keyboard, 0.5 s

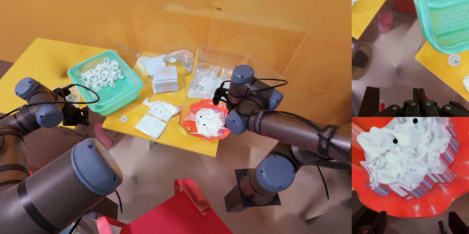R 251 874 507, 5 100 -3, 42 1 91, 87. L -418 839 477, 28 95 12, 87 -30 38, 4. Camera 964, -1 86 52, 100 1 0

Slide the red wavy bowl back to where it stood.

R> d18 f8 s12 i1 q1 j2 x1
